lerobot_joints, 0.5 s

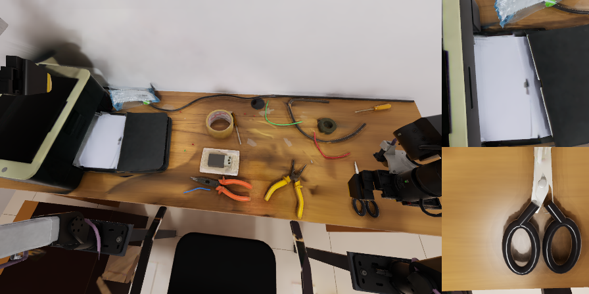R joints 16 72 45 -63 0 18, 177 -347 83, 0 0 -100, -3 -100 0, 93. L joints 12 77 98 -82 5 12, 277 443 319, 48 1 -87, -2 -100 -3, 94. Camera 54 4 559, 42 10 -90, 11 -99 -6
{"right_j1.pos": 16.4, "right_j2.pos": 72.2, "right_j3.pos": 45.1, "right_j4.pos": -62.6, "right_j5.pos": -0.1, "right_j6.pos": 18.5, "right_grip.pos": 99, "left_j1.pos": 11.9, "left_j2.pos": 76.6, "left_j3.pos": 97.6, "left_j4.pos": -82.3, "left_j5.pos": 5.2, "left_j6.pos": 12.2, "left_grip.pos": 100}

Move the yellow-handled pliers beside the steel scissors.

{"right_j1.pos": 37.9, "right_j2.pos": 90.4, "right_j3.pos": 60.7, "right_j4.pos": -60.5, "right_j5.pos": -0.3, "right_j6.pos": 53.8, "right_grip.pos": 100, "left_j1.pos": 11.9, "left_j2.pos": 76.6, "left_j3.pos": 97.6, "left_j4.pos": -82.3, "left_j5.pos": 5.2, "left_j6.pos": 12.2, "left_grip.pos": 100}
